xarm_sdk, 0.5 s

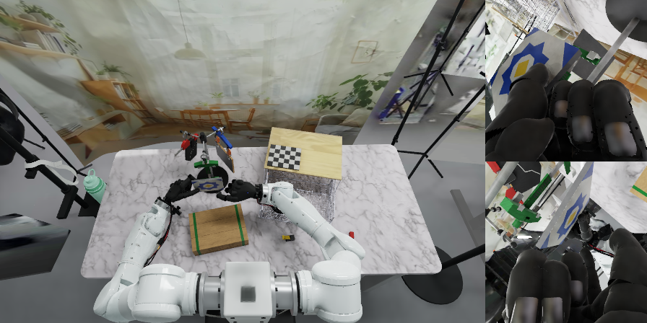R 418 91 243, -4 74 -67, -11 -67 -74, 33, tips -2 -122 194, 16 -155 192, 11 -119 114, 15 -111 103, 21 -115 96. L 473 210 221, 12 -96 -25, 99 9 14, 6, tips -18 148 195, -13 149 194, -11 118 119, -7 115 105, 2 117 92. Camera -119 -7 1290, 56 2 -83, -1 -100 -3
right.set_servo_cartesian([417.8, 90.7, 243.3, -132.3, 6.1, -2.7])
right.set_gripper_position(309)
right.move_thumb(-1.9, -122.4, 193.6)
right.move_index(16.4, -154.9, 192.2)
right.move_middle(10.5, -119.2, 113.6)
right.move_ring(14.7, -111.1, 102.9)
right.move_little(20.8, -114.8, 96.2)
left.set_servo_cartesian([472.6, 209.9, 220.5, 150.9, 73.4, 67.2])
left.set_gripper_position(56)
left.move_thumb(-17.9, 147.7, 195.2)
left.move_index(-13.0, 149.2, 193.6)
left.move_middle(-11.2, 118.2, 119.0)
left.move_ring(-7.2, 114.5, 105.2)
left.move_little(1.9, 117.2, 92.0)

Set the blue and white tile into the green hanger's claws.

right.set_gripper_position(336)
right.move_thumb(-1.4, -122.6, 193.5)
right.move_index(16.6, -154.4, 191.9)
left.set_servo_cartesian([519.0, 213.8, 222.2, 149.5, 73.4, 65.8])
left.set_gripper_position(0)
left.move_thumb(-18.1, 147.8, 195.2)
left.move_index(-13.1, 149.4, 193.8)
